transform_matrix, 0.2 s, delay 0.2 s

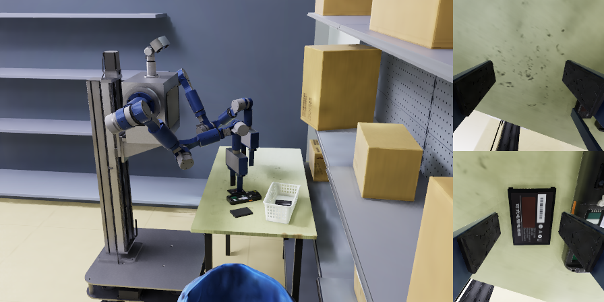R 381 -5 29, 0 0 -100, 50 -87 0, 66. L 422 189 87, 0 0 -100, 50 -86 0, 79. Camera 519 -1776 857, -10 93 -34, 99 10 0
right matrix: 0.869 0.495 0.004 0.381 0.495 -0.869 -0.002 -0.005 0.002 0.004 -1.000 0.029; gripper: 0.066
left matrix: 0.865 0.502 0.002 0.422 0.502 -0.865 0.000 0.189 0.002 0.001 -1.000 0.087; gripper: 0.079

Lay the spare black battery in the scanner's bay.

right matrix: 0.873 0.487 0.002 0.383 0.487 -0.873 -0.006 -0.007 -0.001 0.006 -1.000 0.016
left matrix: 0.869 0.494 0.003 0.420 0.494 -0.869 -0.011 0.184 -0.002 0.011 -1.000 0.086; gripper: 0.080
